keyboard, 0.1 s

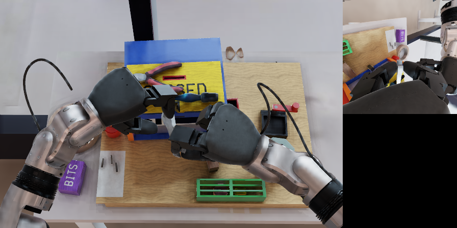R 7 681 279, -73 68 13, -67 -74 7, 9, tips -10 69 124, -10 87 122, -47 34 57. L -26 682 331, 64 75 -16, 74 -54 40, 24, tips 25 61 120, 28 92 125, 51 33 44. Camera 892, -1 89 45, 100 1 0

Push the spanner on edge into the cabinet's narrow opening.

R> x9 L> a2 r2 w1 z7
